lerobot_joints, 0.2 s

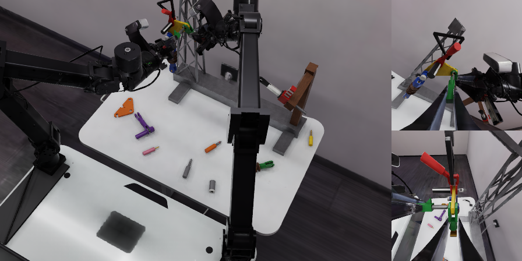R joints 28 129 145 -65 -48 -42, 416 48 369, 4 86 -51, 100 -5 0, 15. L joints -50 74 51 22 -44 -45, 354 81 385, 99 -10 -5, -3 -71 70, 12. Camera -399 -397 1233, 51 27 -82, 48 -88 0
{"right_j1.pos": 27.6, "right_j2.pos": 128.8, "right_j3.pos": 144.6, "right_j4.pos": -65.4, "right_j5.pos": -48.0, "right_j6.pos": -41.6, "right_grip.pos": 17, "left_j1.pos": -50.0, "left_j2.pos": 74.1, "left_j3.pos": 51.2, "left_j4.pos": 21.8, "left_j5.pos": -44.3, "left_j6.pos": -44.9, "left_grip.pos": 14}

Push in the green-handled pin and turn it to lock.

{"right_j1.pos": 27.6, "right_j2.pos": 128.8, "right_j3.pos": 144.7, "right_j4.pos": -65.4, "right_j5.pos": -48.1, "right_j6.pos": -41.6, "right_grip.pos": 0, "left_j1.pos": -49.6, "left_j2.pos": 74.4, "left_j3.pos": 51.5, "left_j4.pos": 22.2, "left_j5.pos": -43.2, "left_j6.pos": -44.8, "left_grip.pos": 0}
